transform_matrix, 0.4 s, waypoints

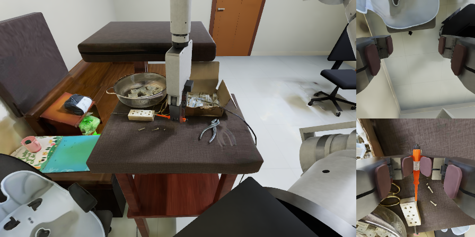R 462 -327 41, 0 0 -100, -61 79 0, 18. L 443 441 -26, -6 -1 -100, -65 -76 5, 102. Base. Head -35 40. Camera 48 -35 475, 63 -43 -65, -57 -82 0
right matrix: -0.794 -0.607 -0.002 0.462 -0.607 0.794 0.004 -0.327 0.000 0.004 -1.000 0.041; gripper: 0.018
left matrix: 0.758 -0.649 -0.058 0.443 -0.651 -0.759 -0.011 0.441 -0.037 0.046 -0.998 -0.026; gripper: 0.102
base: 0.000 0.000 0.000
head: -0.610 0.696

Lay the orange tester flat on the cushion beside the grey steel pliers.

right matrix: -0.993 -0.115 -0.006 0.430 -0.115 0.993 0.011 -0.319 0.005 0.011 -1.000 0.042
left matrix: 0.758 -0.649 -0.058 0.443 -0.651 -0.759 -0.011 0.441 -0.037 0.046 -0.998 -0.027
